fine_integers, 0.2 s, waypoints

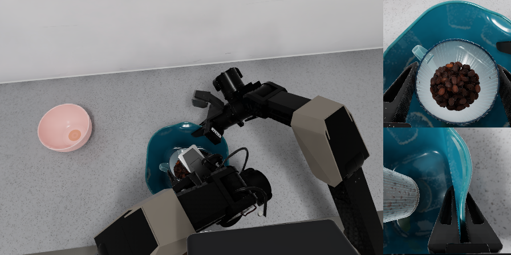R 395 8 70, -8 73 -68, 89 -26 -39, 7. L 292 46 135, 70 43 -57, 54 -84 1, 84. Camera 130 44 728, 39 -4 -92, -10 -100 0
39455,804,6958,-19955,-12616,-4549,743,29195,4621,13502,-24787,-7304,-13001,8368

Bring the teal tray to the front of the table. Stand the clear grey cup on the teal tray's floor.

39272,613,6433,-20052,-12659,-4352,0,29220,4802,12220,-24638,-7180,-13051,7336
